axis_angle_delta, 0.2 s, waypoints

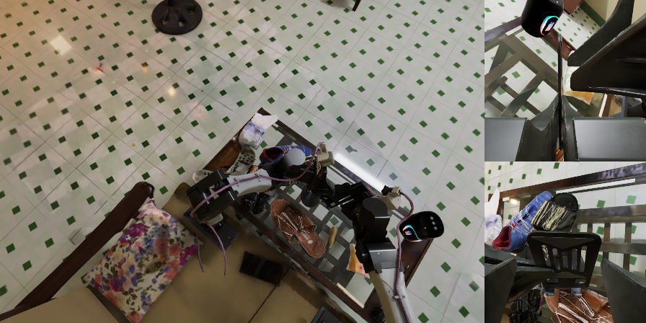R 346 -2 328, 76 37 -54, 5 -86 -51, 87. L 336 37 302, 39 -92 -8, -75 -37 55, 2. Camera -28 130 1164, 27 23 -93, 65 -76 0

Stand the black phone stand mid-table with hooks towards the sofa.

right position: 1.3 0.5 -1.5; rotation: 0.24 0.78 0.57 1.2
left gripper: 0.0
